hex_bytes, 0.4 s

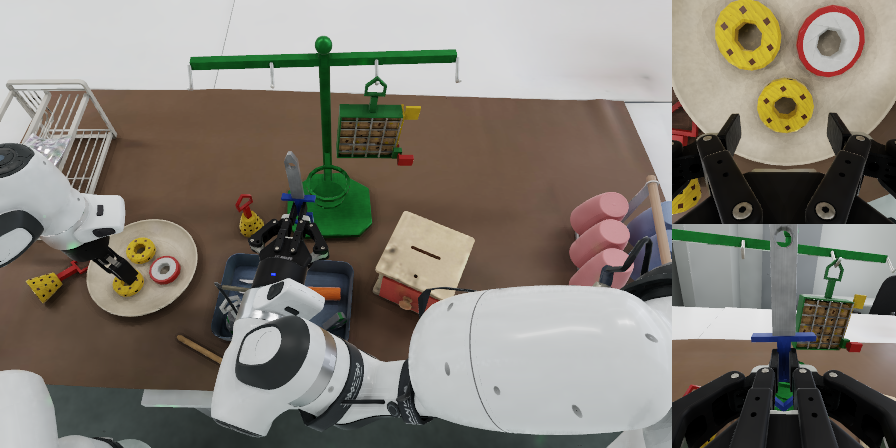R -64 619 407, 17 7 98, 98 -8 -17, 12. L -434 789 377, 1 100 1, 84 -1 -54, 74. Camera 856, 0 85 52, 100 0 0

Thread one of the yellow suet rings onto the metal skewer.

7E77A47B284384686FFFF7F87F58038127DF7FC252
